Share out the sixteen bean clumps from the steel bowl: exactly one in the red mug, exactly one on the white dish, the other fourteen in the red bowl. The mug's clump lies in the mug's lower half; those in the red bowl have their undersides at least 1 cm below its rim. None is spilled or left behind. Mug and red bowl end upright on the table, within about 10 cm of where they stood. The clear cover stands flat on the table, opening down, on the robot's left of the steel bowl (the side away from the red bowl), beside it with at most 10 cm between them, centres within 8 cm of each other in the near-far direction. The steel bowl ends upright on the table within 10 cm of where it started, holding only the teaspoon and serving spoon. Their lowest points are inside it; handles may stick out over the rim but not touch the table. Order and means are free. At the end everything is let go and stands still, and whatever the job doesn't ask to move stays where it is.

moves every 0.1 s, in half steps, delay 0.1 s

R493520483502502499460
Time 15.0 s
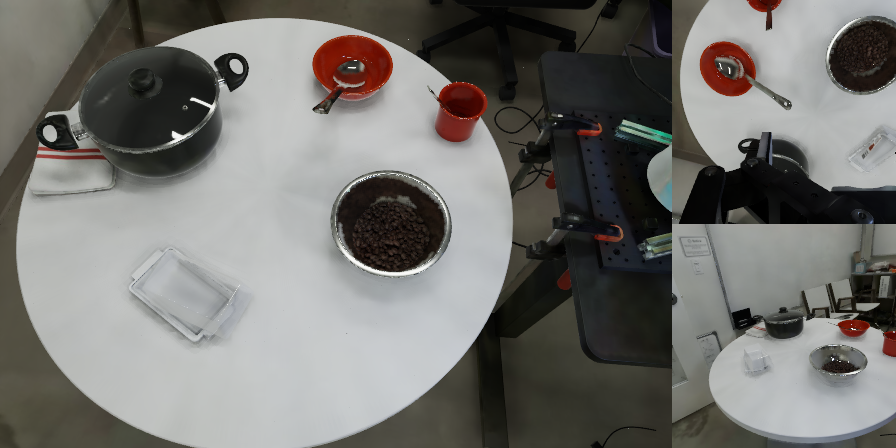C562 R544573380480597512501513401089e676508357

R484538468505504497460
R469576439511510496460
R456604417516514495470
R446628404519516496480
R442640402520518495491
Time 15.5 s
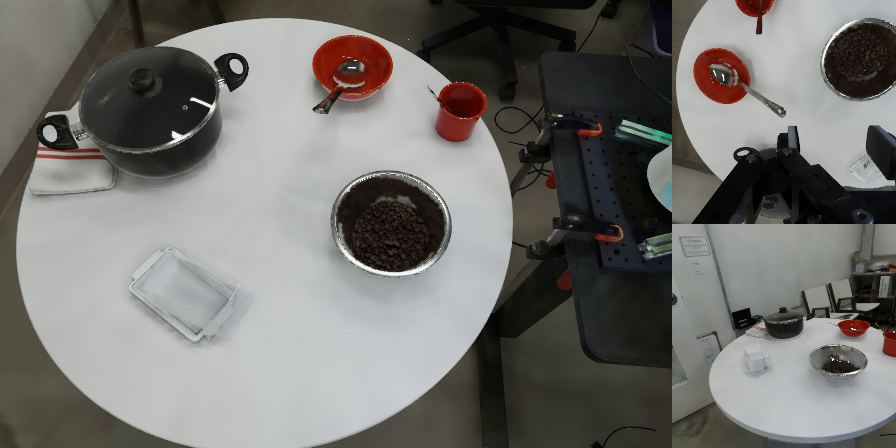C562 R540585369485597519497519402045e668506355

R441646407521520492500
R440648410524524490500
R437650416527528487500
R432648415529530486500
R427652415528532484500
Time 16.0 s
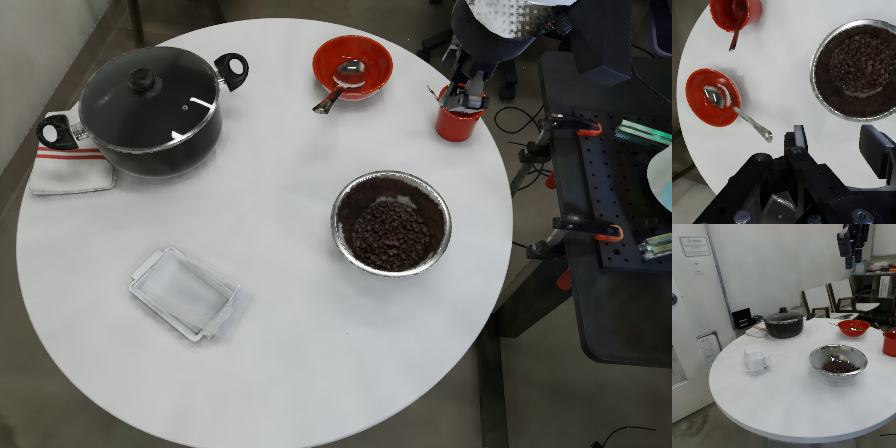C562 R534612351496593537486536408045e643504353

R428654417528534481500
R429658419524532481500
R430664416520528483500
R433668417515522489500
R435668417512516493500
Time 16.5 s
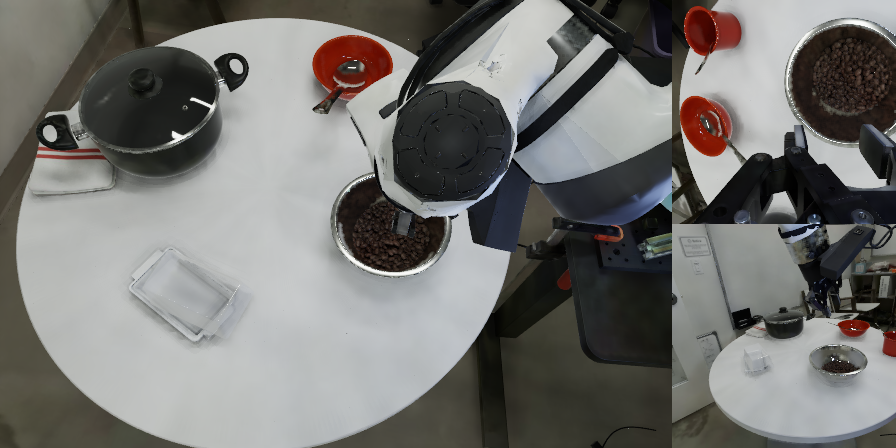C562 R525641336511586549477550417045e605514352

R441656428510512494500
R448644438510510497500
R455618450510508497500
R458598460509508499500
R465568472509506499500
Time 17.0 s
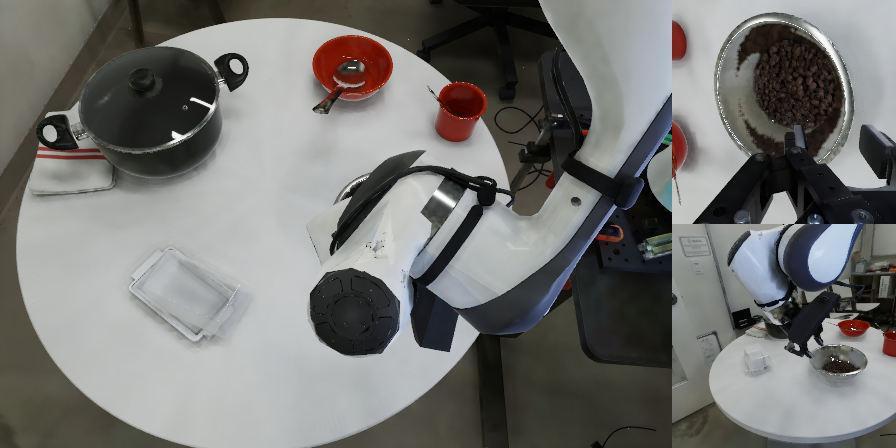C562 R520666324517585550476553419045e583532347

R469548479508506502500
R475522489506504503500
R480506498506502503500
R483496503506502503500
R487492505506502503500
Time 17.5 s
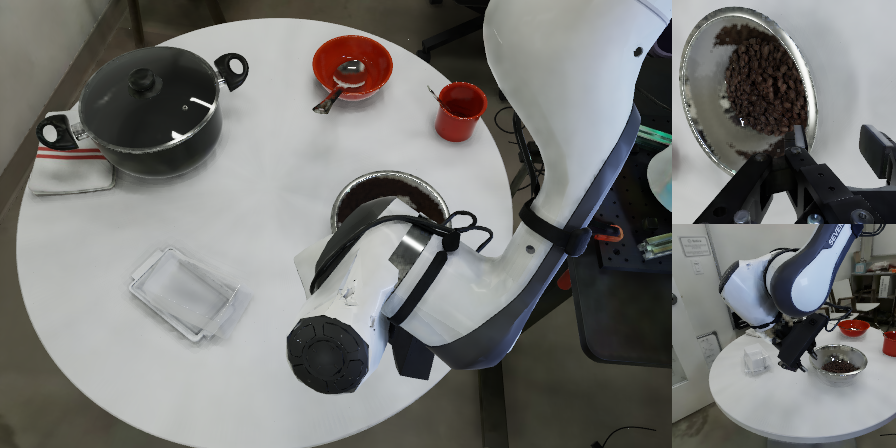C562 R517675320519584551474554420045e577542344

R490492506506502503500
R491494505505500501500
R493496504
R496498500
hold
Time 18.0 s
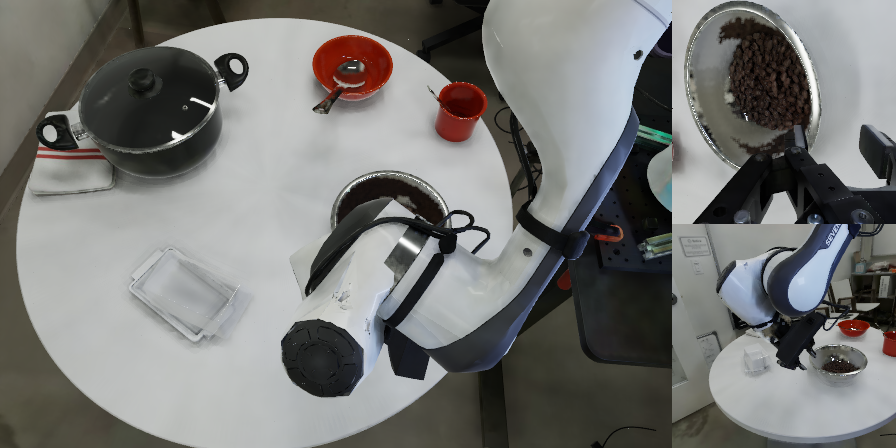C562 R516674321518583553474556421045e577542343

hold
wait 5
R505516513
R508534525
R512552537
R515566542
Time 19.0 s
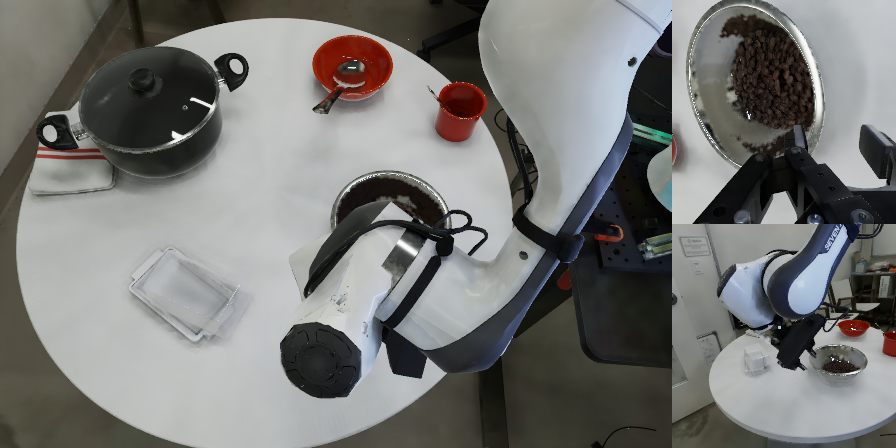C562 R516676323519582554474557422045e576543343

R516568539
R518564536495500503500
R516552528493500504500
R514540520492500502500
R512524509492500502500
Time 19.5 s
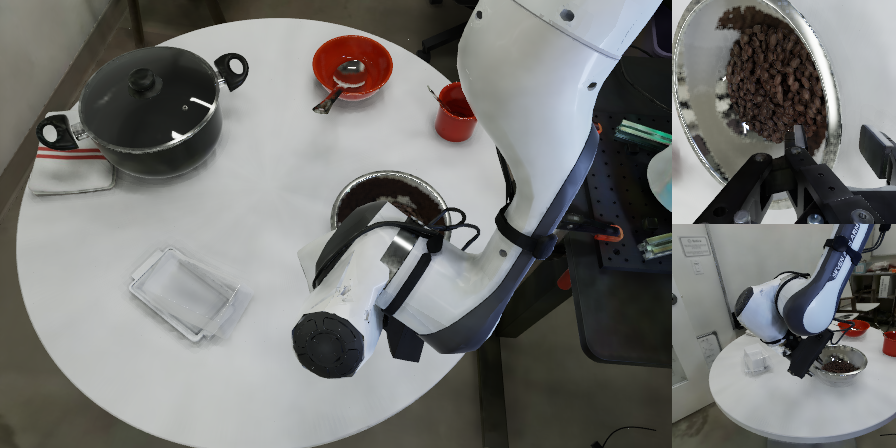C562 R517687330519581556474559423045e574547344

R509514504492500502500
R507508500492500502500
R508506498494500501500
R509506499494500501500
R509506499494500501500
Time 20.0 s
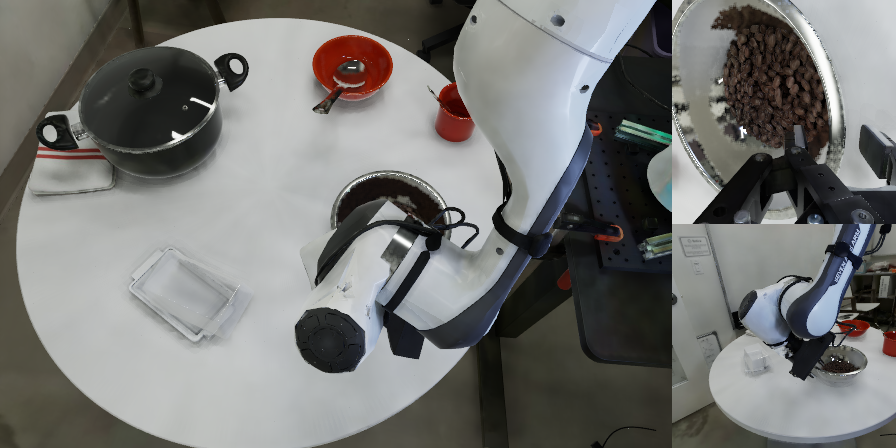C562 R518688331519581555474558423045e573548344

R507504500494500501460
R505500501497500502460
R503496501498500501460
R503492498498500501468
R502490496498500501479
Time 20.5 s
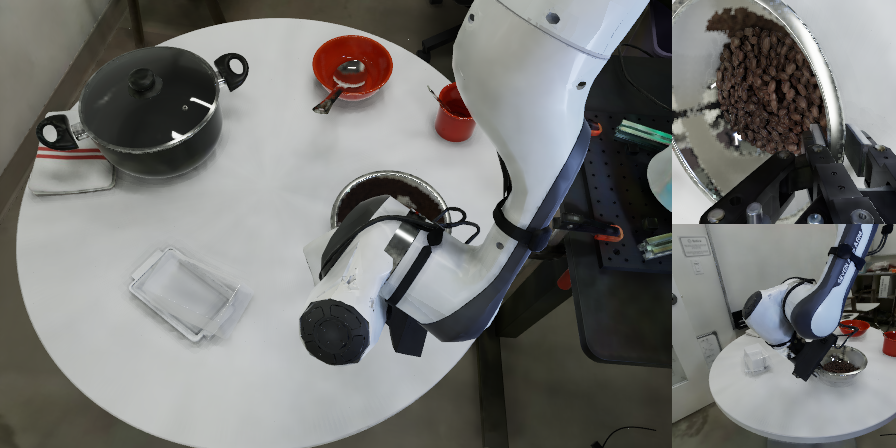C562 R519690332519583553473556422011e573548345

R502492496498500501489
R503492501502500499491
R499492503502500499491
R498494504503500501491
R499494503
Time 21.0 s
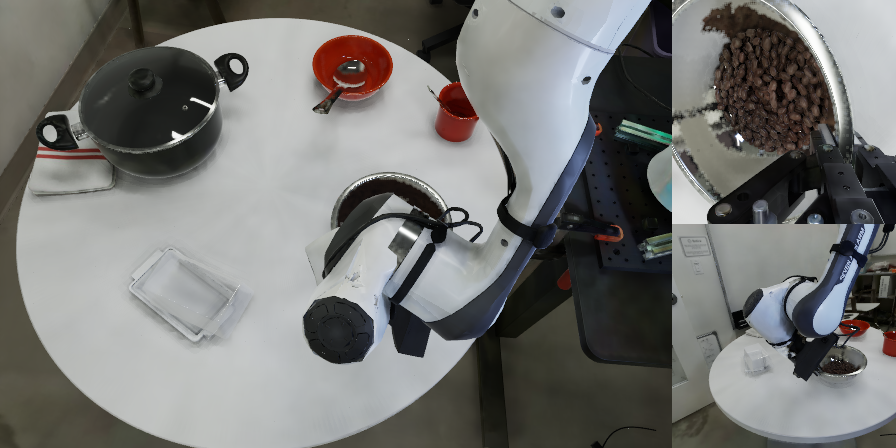C562 R519689331518583552473555421010e574547345

R500496504
R500498504
R500498504
hold
hold
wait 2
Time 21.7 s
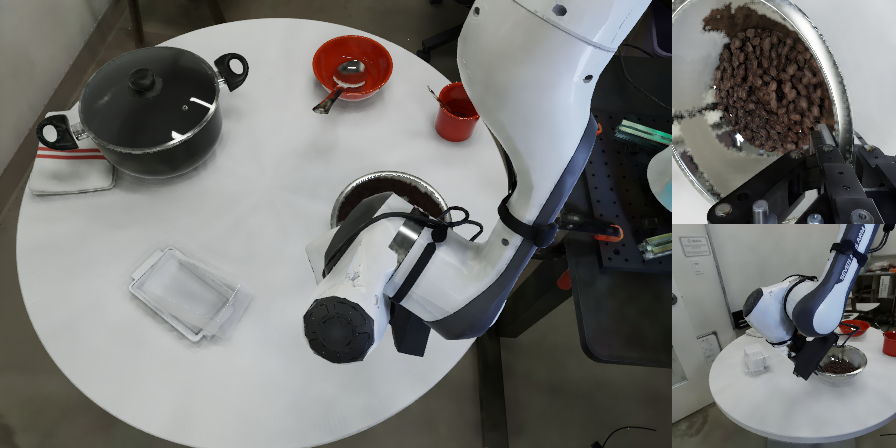C562 R519689331518583553473556421010e574546346

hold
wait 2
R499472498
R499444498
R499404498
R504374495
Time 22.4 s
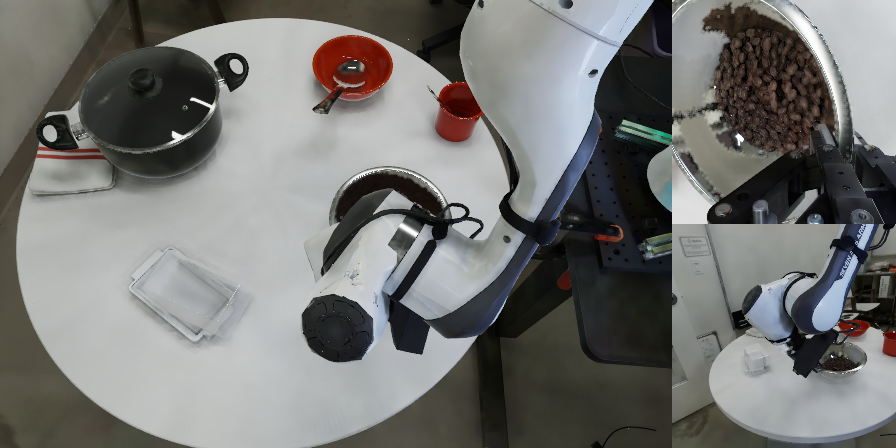C562 R518686332517583554472556422010e575544346

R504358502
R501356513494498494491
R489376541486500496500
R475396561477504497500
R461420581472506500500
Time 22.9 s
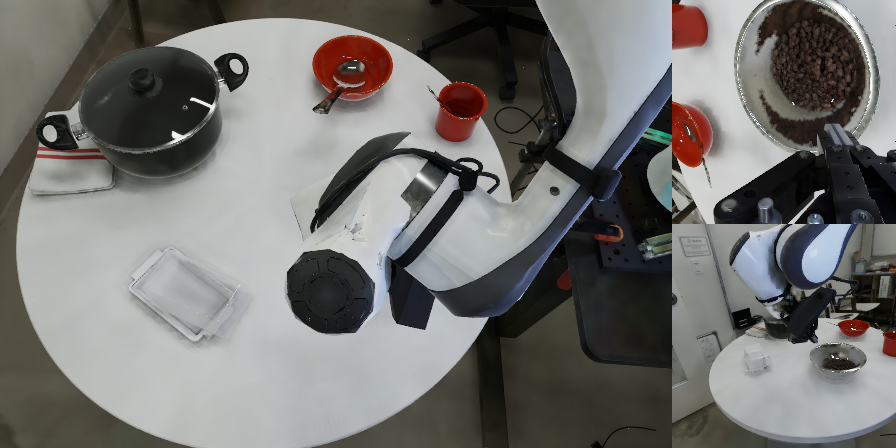C562 R514657336516582554470556423000e585530348

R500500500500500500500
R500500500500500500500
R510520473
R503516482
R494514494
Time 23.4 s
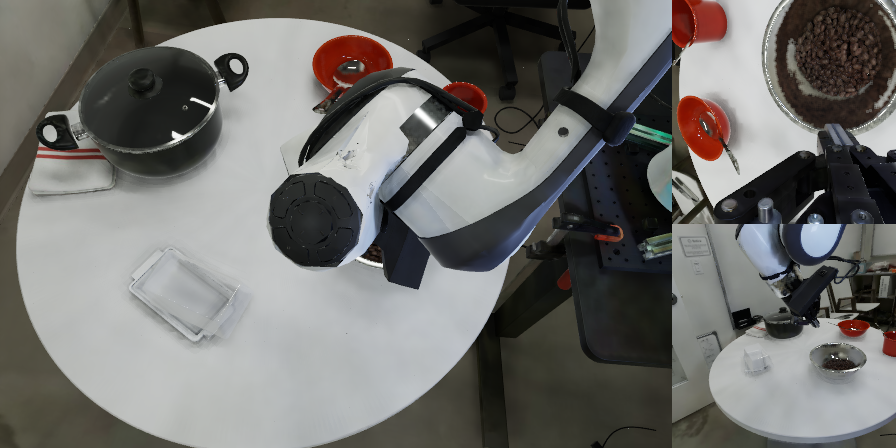C562 R513651341516583554469556423000e589525351

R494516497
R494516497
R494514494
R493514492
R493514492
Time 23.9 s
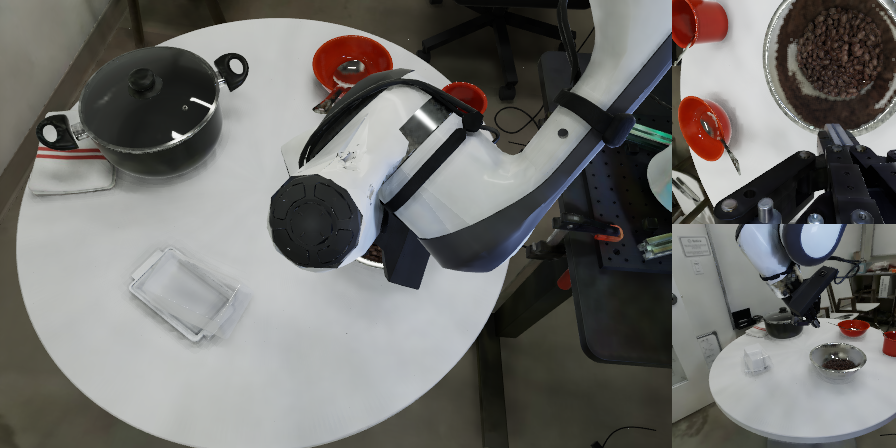C562 R513651341517583554469556423000e589526351

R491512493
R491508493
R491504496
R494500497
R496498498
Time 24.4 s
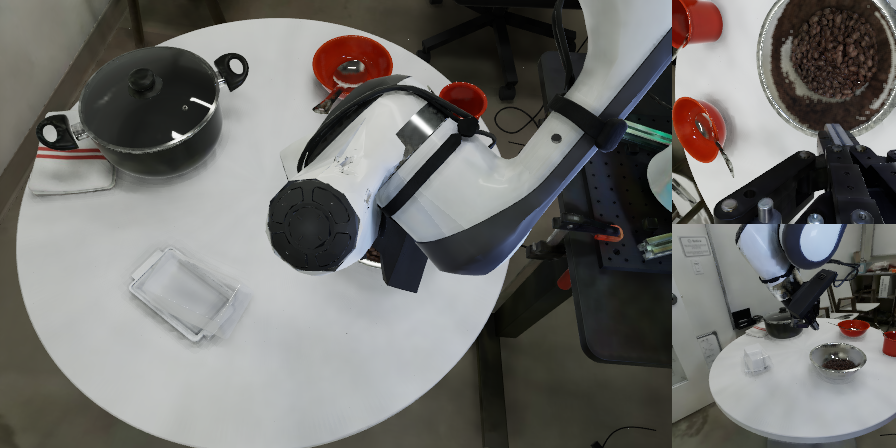C562 R512653341516583553469555423000e588526351

hold
hold
hold
hold
R503518489499500498540
R506534478499498498540
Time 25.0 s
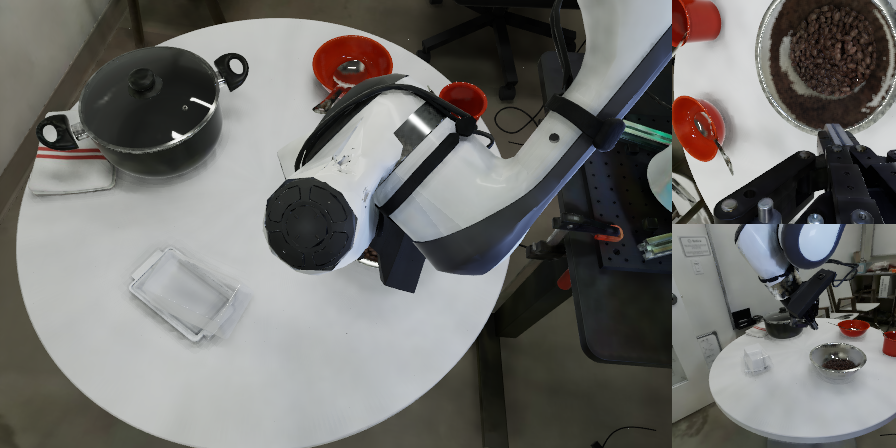C562 R512653340516583553468555423003e587527350

R508564458500498496540
R508584442500496496532
R507592436500498496522
R502594436501498497512
R497580448
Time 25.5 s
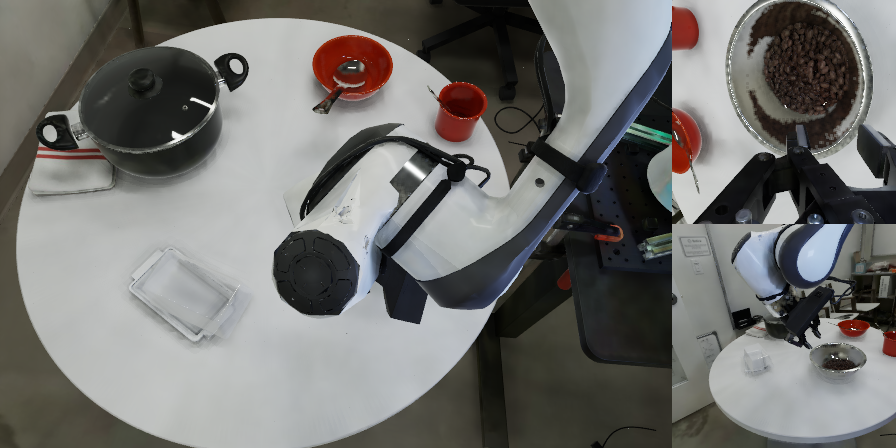C562 R515666331518584551473554421045e582534347

R492568458503500501500
R490548471
R489534481504500502500
R489518490
R489508497
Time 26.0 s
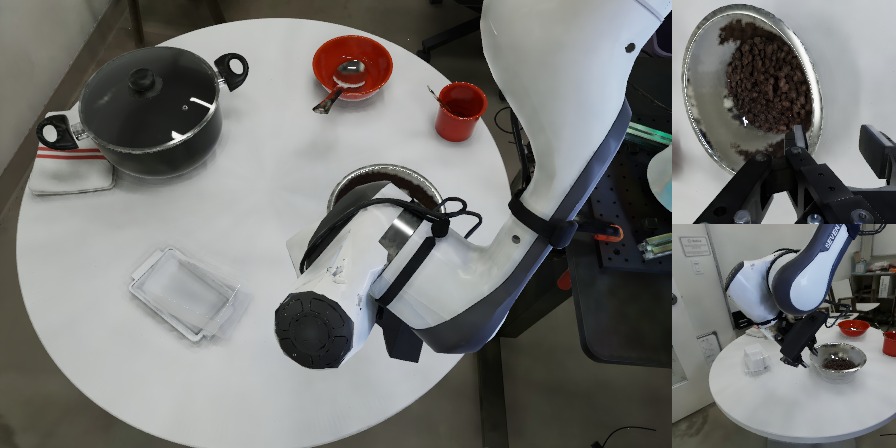C562 R515676325520584551475554420045e577541343

R491500501
R492498502505500504500
R494498501505500504500
R497498502
hold
